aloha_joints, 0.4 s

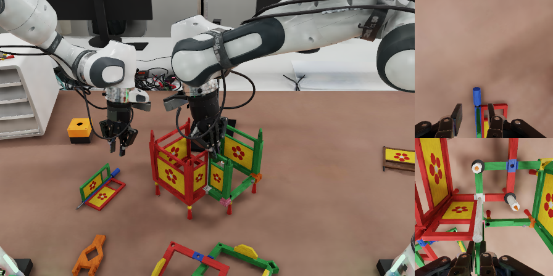R joints 94 23 -39 -102 19 103 3, 255 -29 217, -20 -20 -96, 72 -69 0, 7. L joints -4 23 -27 -121 13 126 -11, 433 285 84, -23 12 -97, -45 -89 0, 34. Camera -502 0 817, 81 -1 -59, 0 -100 1
[-0.069, 0.408, -0.465, -2.111, 0.219, 2.196, -0.184, 0.40, 1.649, 0.403, -0.677, -1.779, 0.329, 1.802, 0.045, 0.09]

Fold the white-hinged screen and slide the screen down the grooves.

[-0.069, 0.408, -0.465, -2.111, 0.219, 2.196, -0.184, 0.40, 1.641, 0.436, -0.671, -1.774, 0.348, 1.821, 0.040, 0.00]
